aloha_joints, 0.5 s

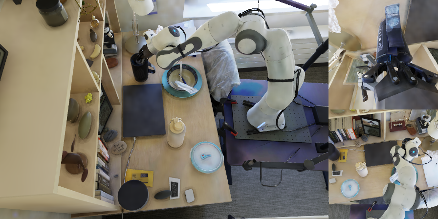R joints -35 37 18 -102 13 176 -33, 763 -258 167, 64 -5 -77, 8 100 1, 22. Camera 550 603 1231, 2 -45 -89, -100 -6 1
[-0.603, 0.642, 0.314, -1.779, 0.224, 3.071, -0.573, 0.25]

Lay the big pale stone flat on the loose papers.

[-0.519, 0.517, 0.260, -1.841, 0.218, 3.009, -0.504, 0.25]
